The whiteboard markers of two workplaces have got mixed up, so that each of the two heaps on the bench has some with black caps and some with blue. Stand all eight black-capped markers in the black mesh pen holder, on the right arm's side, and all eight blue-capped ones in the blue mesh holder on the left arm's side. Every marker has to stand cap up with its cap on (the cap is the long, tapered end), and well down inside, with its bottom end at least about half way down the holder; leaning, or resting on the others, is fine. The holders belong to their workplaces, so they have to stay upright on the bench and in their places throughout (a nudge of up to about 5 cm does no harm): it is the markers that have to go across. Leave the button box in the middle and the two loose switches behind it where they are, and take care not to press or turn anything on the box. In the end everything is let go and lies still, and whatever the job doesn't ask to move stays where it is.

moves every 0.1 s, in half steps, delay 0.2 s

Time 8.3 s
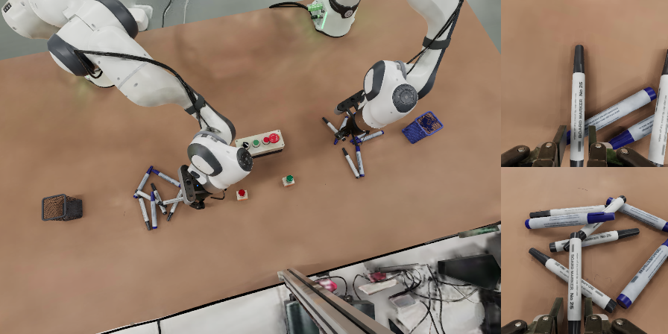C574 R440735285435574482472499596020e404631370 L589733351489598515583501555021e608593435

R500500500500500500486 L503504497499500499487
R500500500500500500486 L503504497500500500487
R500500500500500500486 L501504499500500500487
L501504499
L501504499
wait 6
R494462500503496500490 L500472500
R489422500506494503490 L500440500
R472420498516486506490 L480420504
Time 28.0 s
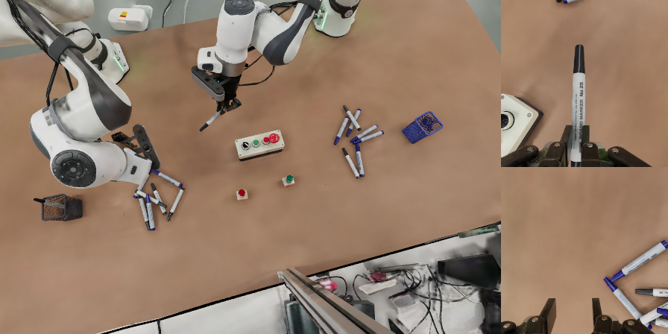C574 R414690315490592538540539417040e359585381 L474699355478595476428501570013e567590448

R555496535502492477500
R559496533502490474500
R559496533502492474500
R555496535501492476500
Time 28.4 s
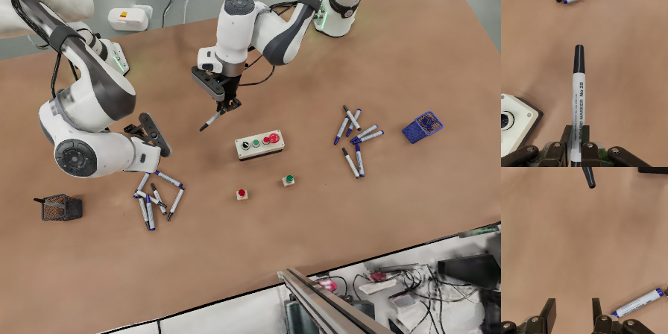C574 R427689322503592540552533421040e359583383 L474699355478595476428501570013e567590448

R559496536499492475500
R558498535501492476500
R556498533501492476500
R556498530499492475500
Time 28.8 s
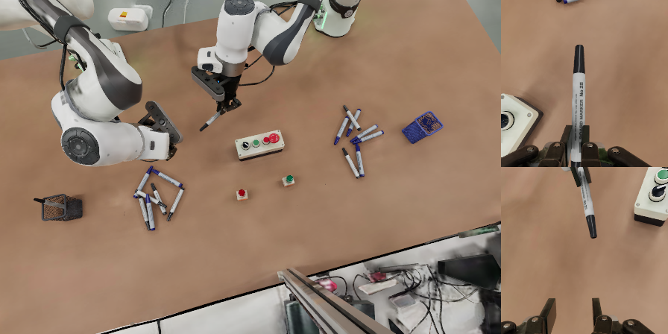C574 R440689329518590541562522425040e359582386 L474699355478595476428501570013e567590448

R553498531498494476500
R531500523498496487500
R523498519498496490500
R526498516498496487500
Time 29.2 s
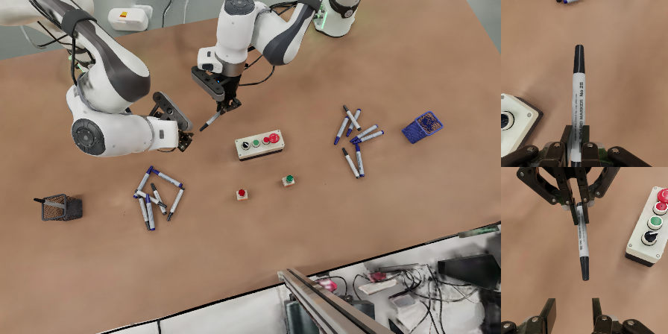C574 R452689334530586542568511428040e360581388 L474699355478595476428501570013e567590448

R529500519498498487500
R519500515500498492500
R513498512498498493500
R513498509498498493500
